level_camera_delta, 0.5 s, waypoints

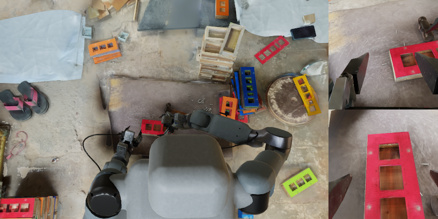R -37 1412 348, -69 72 7, 11 1 99, 101. L -154 1322 313, 20 61 77, 96 3 -27, 61. Camera 1487, 0 95 30, 100 0 0

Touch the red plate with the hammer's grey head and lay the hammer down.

R592459487500511499501 L561524545493557514489
